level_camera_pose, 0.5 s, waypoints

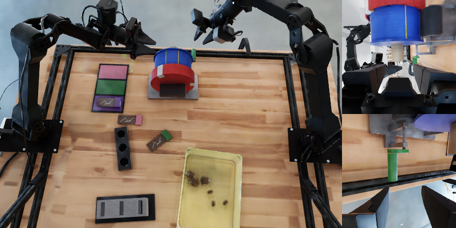R 97 739 579, -55 83 -12, -83 -55 0, 35. L -73 736 544, 93 8 -35, -7 100 4, 47. Camera 863, -1 93 37, 100 1 0
R524685395445583488417445500035 L482684386593508465493600504047

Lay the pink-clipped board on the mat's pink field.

R524686397444581483418443502036 L482684386593508465493600504048
